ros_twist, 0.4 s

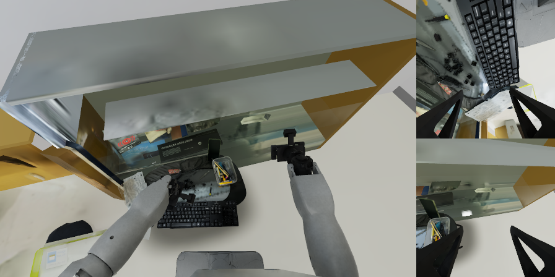R 586 -278 346, 77 -6 -63, 3 -99 14, 89. L 404 228 141, 0 0 -100, -97 25 0, 89. Base. Camera 161 61 1088, 53 0 -85, 0 -100 -1

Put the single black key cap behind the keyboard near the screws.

right_twist: {linear: {x: 0.000, y: 0.000, z: 0.000}, angular: {x: 0.00, y: 0.00, z: 0.00}}
right_gripper: {position: 0.089}
left_twist: {linear: {x: 0.000, y: 0.000, z: 0.000}, angular: {x: 0.00, y: 0.00, z: 0.00}}
left_gripper: {position: 0.089}
cmd_vel: {linear: {x: 0.051, y: 0.002}, angular: {z: -0.032}}
